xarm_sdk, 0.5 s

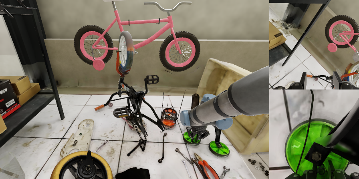R 436 -488 24, 2 8 -100, -33 -94 -8, 21. L 444 283 736, 84 4 -55, 38 -76 52, 48. Camera -127 -11 705, 88 -15 -45, -17 -99 0
right.set_servo_cartesian([436.0, -487.6, 23.9, -175.4, 0.1, -19.2])
right.set_gripper_position(207)
left.set_servo_cartesian([444.2, 282.8, 736.3, 136.2, -40.8, 58.3])
left.set_gripper_position(468)

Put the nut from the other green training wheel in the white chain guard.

right.set_servo_cartesian([435.9, -487.5, 26.4, -175.4, 0.1, -19.2])
right.set_gripper_position(0)
